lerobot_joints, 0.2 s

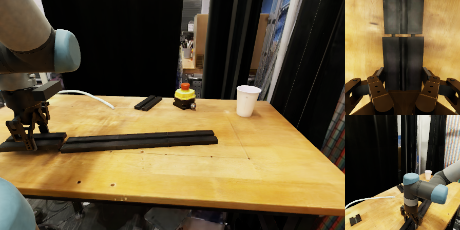R joints -160 -92 135 -133 -90 -268, 299 254 33, 0 0 -100, -95 -32 0, 60. Camera -49 -211 325, 88 19 -44, 21 -98 1
{"j1.pos": -159.7, "j2.pos": -92.4, "j3.pos": 135.5, "j4.pos": -133.1, "j5.pos": -90.1, "j6.pos": -268.5, "grip.pos": 71}

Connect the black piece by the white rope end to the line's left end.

{"j1.pos": -159.9, "j2.pos": -92.0, "j3.pos": 135.9, "j4.pos": -133.8, "j5.pos": -90.1, "j6.pos": -268.7, "grip.pos": 24}
